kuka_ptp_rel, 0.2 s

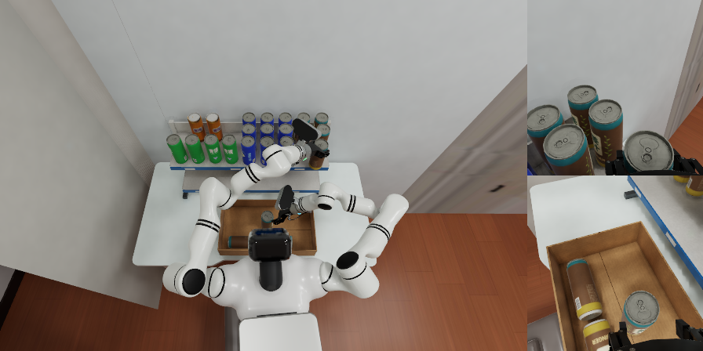R joints 50 69 -130 -114 76 59 2, 317 -51 200, 19 46 -87, 93 -36 2, 62. L joints -105 -102 99 54 128 68 -200, 480 -221 456, 54 -60 -60, -74 -67 1, 56. Camera -150 29 1319, 51 -2 -86, -5 -100 0

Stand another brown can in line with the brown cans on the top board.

R: PTP_REL {A1 0.11, A2 1.19, A3 -0.76, A4 0.86, A5 -1.15, A6 -0.29, A7 0.09}
R: GRIP(62.0)
L: PTP_REL {A1 -2.28, A2 -1.35, A3 0.61, A4 -3.53, A5 1.82, A6 -1.31, A7 -1.96}
L: GRIP(15.7)
